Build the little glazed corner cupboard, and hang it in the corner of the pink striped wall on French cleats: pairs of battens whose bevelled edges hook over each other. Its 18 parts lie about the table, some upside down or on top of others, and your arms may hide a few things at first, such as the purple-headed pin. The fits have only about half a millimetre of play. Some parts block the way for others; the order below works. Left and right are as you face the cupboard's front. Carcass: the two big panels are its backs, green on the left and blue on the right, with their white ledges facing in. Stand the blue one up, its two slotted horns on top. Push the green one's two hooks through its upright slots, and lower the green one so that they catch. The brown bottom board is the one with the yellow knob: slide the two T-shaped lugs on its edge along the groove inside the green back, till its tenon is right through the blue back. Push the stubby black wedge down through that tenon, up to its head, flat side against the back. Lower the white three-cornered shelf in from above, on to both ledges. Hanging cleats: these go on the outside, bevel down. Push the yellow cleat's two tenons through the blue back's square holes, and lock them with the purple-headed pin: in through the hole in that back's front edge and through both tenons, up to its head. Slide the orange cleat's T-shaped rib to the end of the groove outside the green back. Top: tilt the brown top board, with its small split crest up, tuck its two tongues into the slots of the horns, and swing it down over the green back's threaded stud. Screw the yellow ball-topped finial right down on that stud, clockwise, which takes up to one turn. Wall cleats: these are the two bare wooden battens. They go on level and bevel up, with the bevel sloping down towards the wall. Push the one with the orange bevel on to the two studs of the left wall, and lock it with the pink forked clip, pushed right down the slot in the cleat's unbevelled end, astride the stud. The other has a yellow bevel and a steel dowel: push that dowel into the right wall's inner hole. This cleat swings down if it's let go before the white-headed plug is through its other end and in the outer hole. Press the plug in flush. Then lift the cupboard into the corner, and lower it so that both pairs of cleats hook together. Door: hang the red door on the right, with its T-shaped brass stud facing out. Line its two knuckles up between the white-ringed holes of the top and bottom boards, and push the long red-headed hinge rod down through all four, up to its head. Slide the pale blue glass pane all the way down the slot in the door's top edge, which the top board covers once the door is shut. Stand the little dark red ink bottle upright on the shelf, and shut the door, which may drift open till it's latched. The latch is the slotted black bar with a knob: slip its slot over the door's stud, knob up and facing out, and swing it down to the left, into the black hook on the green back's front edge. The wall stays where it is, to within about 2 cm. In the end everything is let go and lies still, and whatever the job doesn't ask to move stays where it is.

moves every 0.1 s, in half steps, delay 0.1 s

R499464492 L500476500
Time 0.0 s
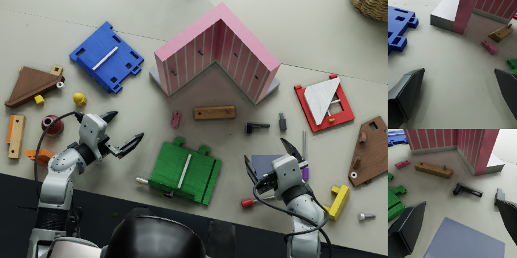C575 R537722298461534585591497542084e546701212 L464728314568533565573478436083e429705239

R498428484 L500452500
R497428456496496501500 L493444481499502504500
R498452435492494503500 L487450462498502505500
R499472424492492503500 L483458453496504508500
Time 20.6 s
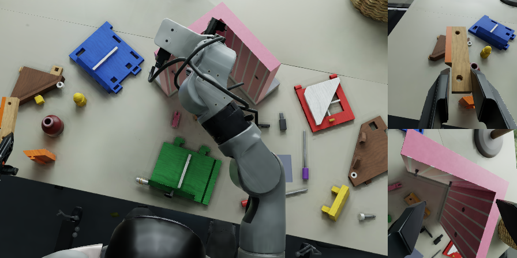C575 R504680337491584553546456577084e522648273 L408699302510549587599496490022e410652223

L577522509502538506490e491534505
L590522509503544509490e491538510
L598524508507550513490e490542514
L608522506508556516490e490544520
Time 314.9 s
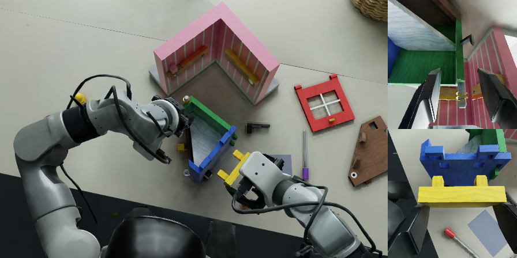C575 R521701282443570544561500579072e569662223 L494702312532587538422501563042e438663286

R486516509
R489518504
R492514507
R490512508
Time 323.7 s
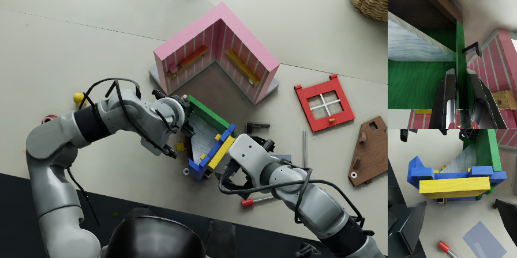C575 R518700288445571544562499578082e568667235 L496710316531586540421500561010e441668287

R501482491
R492494496
R497500497
hold
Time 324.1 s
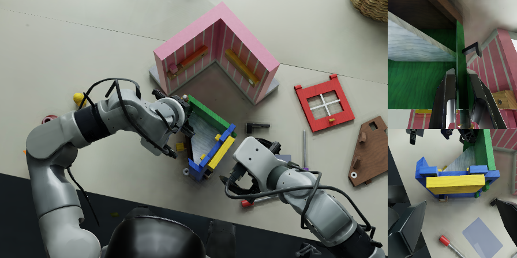C575 R519697287444570544561499579082e569665232 L496710316531586540421500561010e441668287

hold
hold
hold
L500500500500500500536
L500500500500500500536
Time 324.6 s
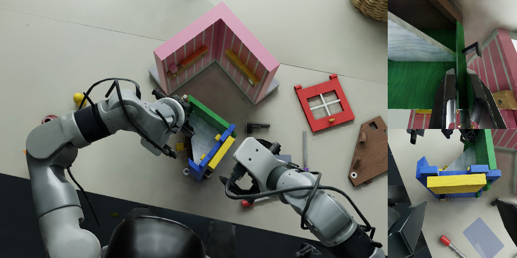C575 R519698287444570544561500579082e569665232 L496710316531586540421500562016e441668287

L499500503500500500528
L497500503500500500508
L497500503
L497498503
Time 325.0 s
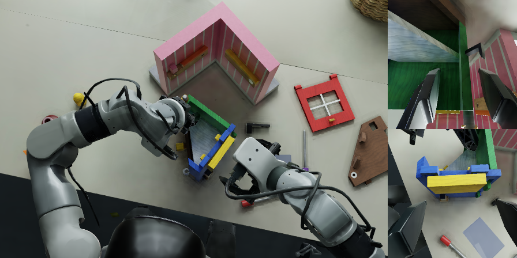C575 R519698287444570544561500579082e569665232 L496710316532586539422501562044e441668287

L497498503
hold
hold
L492482494
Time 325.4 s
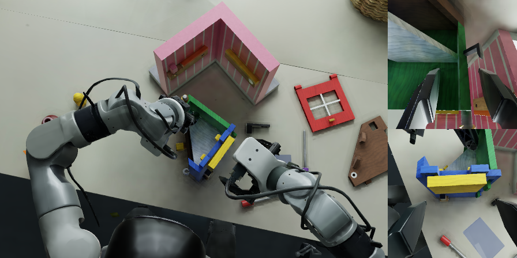C575 R519698287444570544561500579082e569665232 L496710316532587539422501562044e440667286

L485466486
L483452476
L487450470
L494468477
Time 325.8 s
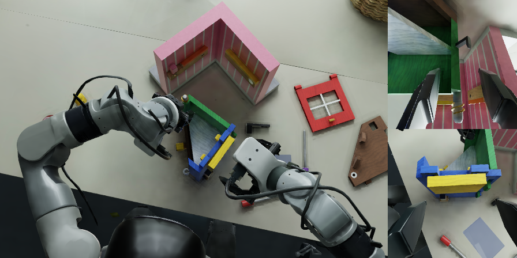C575 R519698287444570544561500579082e569665232 L493704315531586541421499561044e438665286

L499486485
L504498492
L503498497
L503498497
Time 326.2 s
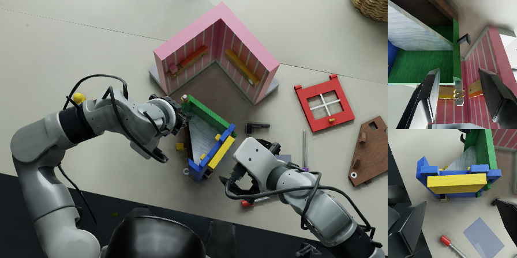C575 R519698287444570544561500579082e569665232 L492701313531586540421500562044e437663285

L503498497
L503498497
hold
hold
hold
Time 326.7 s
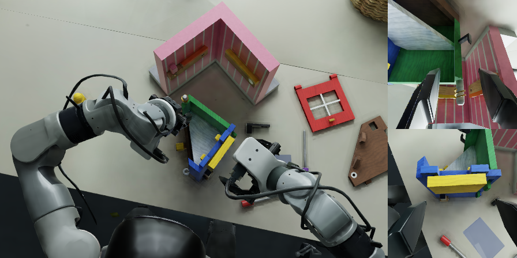C575 R519698287444570544561500579082e569665231 L492701313532586539422501562044e437663285

hold
R507504502514506497460 L497492497488496489500
R516508503528510496460 L494484494474494481500
R520504508543510491460 L492480490465492474500
R517488519555506487463 L493480487463492475500
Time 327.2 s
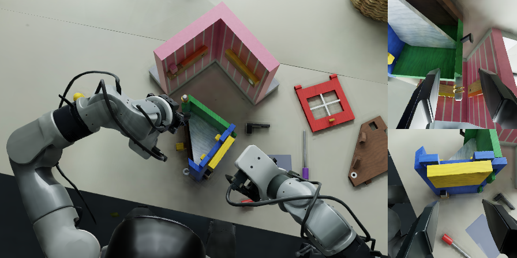C575 R521702284447568551566495575038e568666225 L492699312538587531420513559044e435662284

R514482523557502482475 L495476487465490472500
R516484522555500481489 L495478487463490473500
R519486517551498478500 L495476487463490473500
R520492514549498476500e488512460 L495478487463492473500
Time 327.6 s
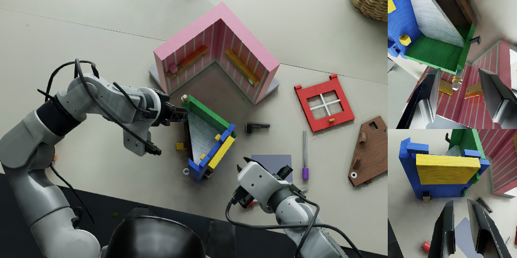C575 R524702287453556568566472569014e567669216 L491695310548586518421534551044e433661283

R517494511546494475500e490504465 L493476487463492473500
R512496509546492473500 L493478486463492473500
R511498507541490473500 L493480486461490474500
R508502504539488471500 L493480486460490472500
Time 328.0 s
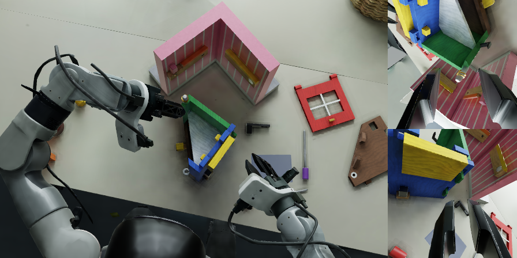C575 R528701289459543581560446559014e565671209 L490691308561579504426555538044e431661283

R507504502534486471500 L493478486460490472500
R508506499532486470500 L493478486460492472500
R508508499529484468500 L493478486461492474500
R508508499527484469500 L492478488461492474500
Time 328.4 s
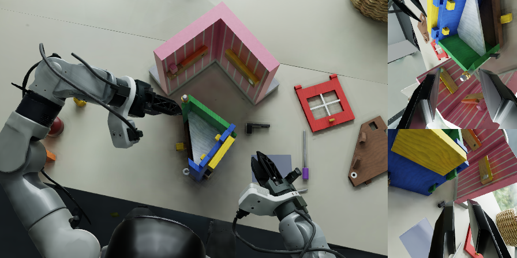C575 R530701290460532586544425549014e564673207 L490687306573568492435573520044e430661282

R506508500525482468500 L492478488461490474500
R506508500525480468500 L492478488461490474500
R506508500522478465500 L492476488463490473500
R508510497517478464500 L492476490463490473500
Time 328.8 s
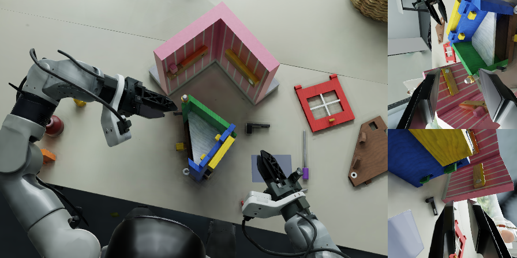C575 R533702291457526587521410538014e564673208 L489682304584551482448585497044e428663281

R508510497515478463500 L492476490463490473500
R510510499515478463500 L492474490460492472500
R513510500512476462500 L492474490460492472500
R512512498508476463500 L493474492460490472500
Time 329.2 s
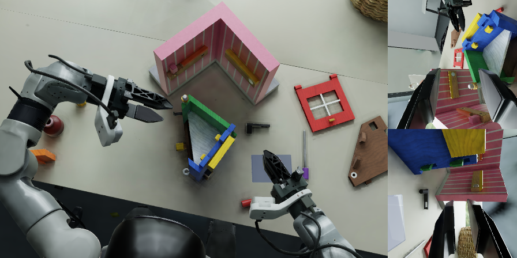C575 R535703291453529583494405530014e566671211 L488677302592532478463590476044e426665279

R514514497506476462500 L491474493463490473500e478520480
R514514497504478463500 L491474493463490473500e478520480
R516516498501478461500 L491468493465490472500
R516516498499478462500 L492464494465490472500
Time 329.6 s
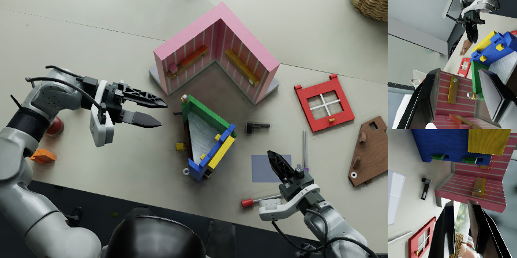C575 R538705291449537578472407525014e567668213 L487674301596515478476587457044e424667277

R518516498497478461500 L495476498476492481500
R520518497495478462500 L497488499486496490500
R524520496492478460500 L498500501495498498500
R526522495490480461500 L497504503
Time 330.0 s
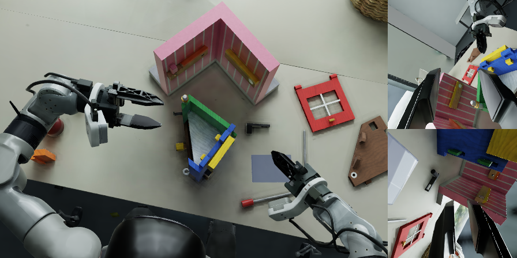C575 R541707292449549571448417520014e568665217 L487670300598503480487584447044e421667275

R527526493486480460500 L497506503
R528526494486482460500 L497506503
R529528492484482461500 L496504501
R533530491482484462500
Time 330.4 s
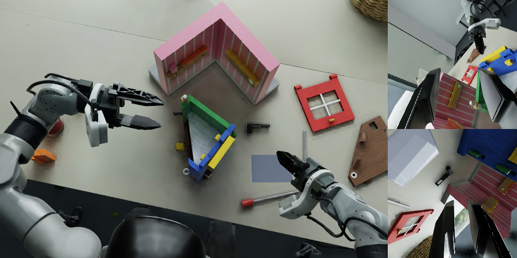C575 R544709292453564561428432516014e568664222 L486670300598502480487583446044e421668275

R533530491480484461500
R535530490478486461500
R536532487476486462500
R538534487476488462500
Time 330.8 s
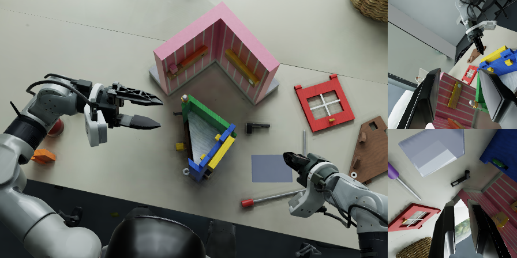C575 R549713292464578550413452512014e569665227 L486670300598502480487583445044e421668275

R538534487475488460500
R540532488473488461500
R540530488475490464500
R538528487476494468500
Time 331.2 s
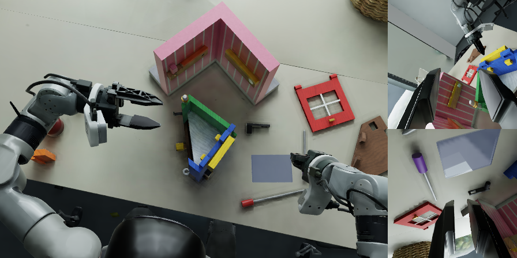C575 R555717291479590537404474509014e568666233 L486670300598502480487583445044e421668274

R534524488480496473500
R527518493486496477500
R523516494487498481500
R520512495490498484500
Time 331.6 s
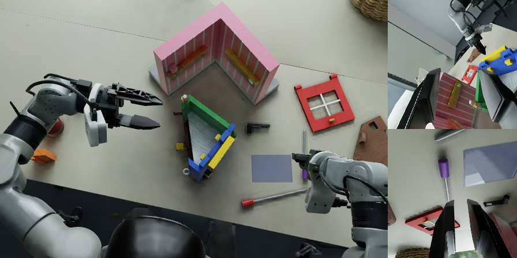C575 R560722290493596526401491509014e567667239 L486670300598502480487583445044e421668274

R518510498491498486500
R518508498490498484500e497486516
R515506501493498487500e496484514
R512506498495500493500
